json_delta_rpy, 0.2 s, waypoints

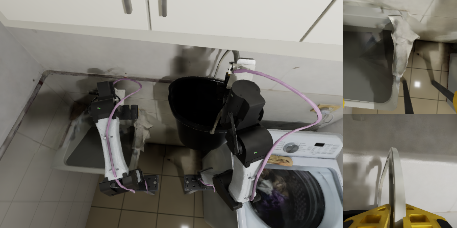R 250 -192 590, 95 -28 -14, -25 -95 16, 8. L 274 223 305, 44 0 -90, 1 -100 1, 94. Camera -96 20 988, 47 -2 -88, -2 -100 2

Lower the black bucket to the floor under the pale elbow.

{"right": {"position": {"x": -1.9, "y": -0.6, "z": 0.7}, "rotation": {"roll": 0.1, "pitch": -0.2, "yaw": -0.1}, "grip": 0.00}, "left": {"position": {"x": 0.0, "y": 0.0, "z": 0.1}}}
